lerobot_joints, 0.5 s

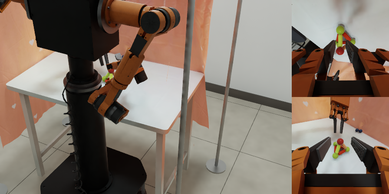R joints 77 -113 -91 -99 37 55 -81, 346 61 159, 56 69 -46, 80 -59 8, 53. L joints -117 -93 110 -81 -43 114 -108, 417 174 107, -36 -45 -82, 92 -34 -22, 27. Camera -1054 -867 1056, 74 39 -55, 47 -88 0
{"right_j1.pos": 76.7, "right_j2.pos": -113.4, "right_j3.pos": -91.3, "right_j4.pos": -98.6, "right_j5.pos": 36.7, "right_j6.pos": 55.3, "right_j7.pos": -81.3, "right_grip.pos": 72, "left_j1.pos": -116.8, "left_j2.pos": -93.0, "left_j3.pos": 110.2, "left_j4.pos": -80.6, "left_j5.pos": -43.5, "left_j6.pos": 113.6, "left_j7.pos": -107.9, "left_grip.pos": 37}

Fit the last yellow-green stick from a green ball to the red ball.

{"done": true}
